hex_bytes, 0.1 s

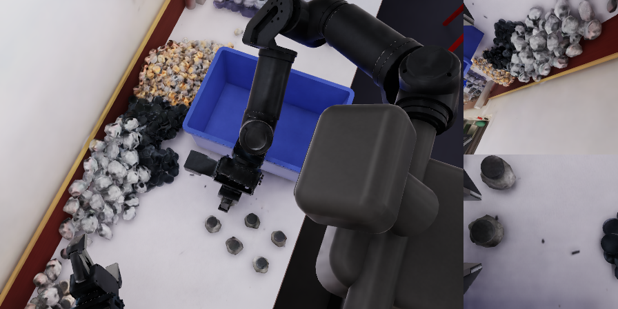R -5 1127 313, -10 99 3, 38 1 93, 68. L -275 892 139, -19 48 85, -37 -84 39, 105. Camera 1195, 0 93 36, 100 0 0

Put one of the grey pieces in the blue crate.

8008008788008008005D080080080080080080003A
